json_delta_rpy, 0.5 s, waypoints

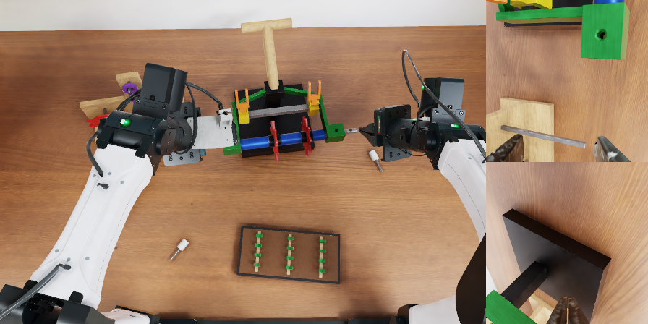R 400 -201 122, 48 43 -77, -82 -9 -57, 0. L 358 141 196, 43 -22 -88, -90 -12 -41, 37. Camera 25 41 881, 37 2 -93, 0 -100 -2

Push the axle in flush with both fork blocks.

{"right": {"position": {"x": -3.9, "y": 24.1, "z": 1.0}, "rotation": {"roll": -0.1, "pitch": -0.6, "yaw": -0.1}}, "left": {"position": {"x": 0.0, "y": 0.0, "z": -0.1}}}
